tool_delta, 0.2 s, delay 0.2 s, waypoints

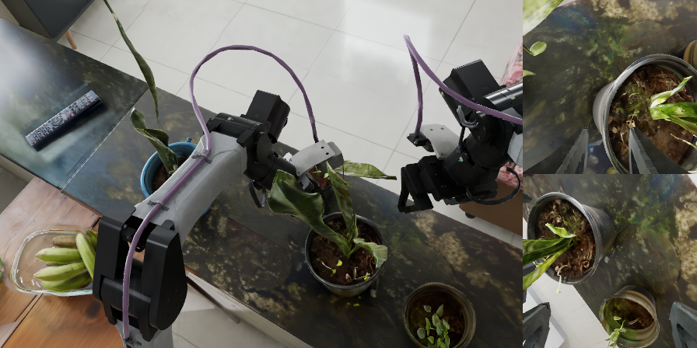R 129 732 356, -42 91 -2, 87 41 28, 80. L -38 801 401, 57 81 -13, 36 -38 -85, 27. Camera 947, -15 85 50, 98 17 0

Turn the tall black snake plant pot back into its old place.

R500500499500500500501 L495499518501499499501
